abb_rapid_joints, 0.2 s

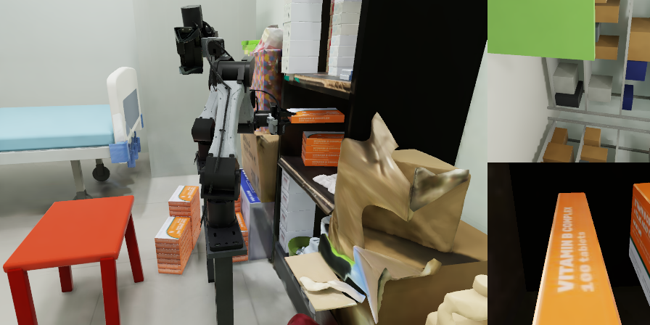R joints 71 127 70 60 80 90, 307 158 700, 99 -15 1, 2 6 -100, 20. L joints -114 33 61 -43 -11 -93, -59 17 902, -21 -94 -26, -5 -25 97, 78. Camera -61 -855 913, 17 93 -33, 98 -18 0
T_ROB_R: MoveAbsJ [71.2,126.9,70.5,60.0,80.1,90.1], vmax, fine, tool0;
T_ROB_R: g_MoveTo 19.8;
T_ROB_L: MoveAbsJ [-114.0,33.3,61.2,-43.0,-10.7,-93.2], vmax, fine, tool0;
T_ROB_L: g_MoveTo 78.0;

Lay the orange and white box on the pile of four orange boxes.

T_ROB_R: MoveAbsJ [70.6,131.7,74.4,55.0,81.6,91.2], vmax, fine, tool0;
T_ROB_R: g_MoveTo 0.0;
T_ROB_L: MoveAbsJ [-113.6,34.2,61.5,-42.1,-7.1,-91.7], vmax, fine, tool0;
T_ROB_L: g_MoveTo 77.8;
